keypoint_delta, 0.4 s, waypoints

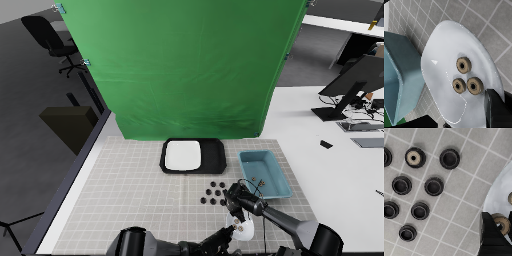R 178 804 242, 12 99 6, 42 0 -91, 20. L 156 841 154, 63 67 40, -55 75 -37, 3. Camera 923, -1 72 69, 100 2 0

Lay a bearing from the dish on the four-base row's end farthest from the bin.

R396550571497502480487501502 L500500500502497502498503498
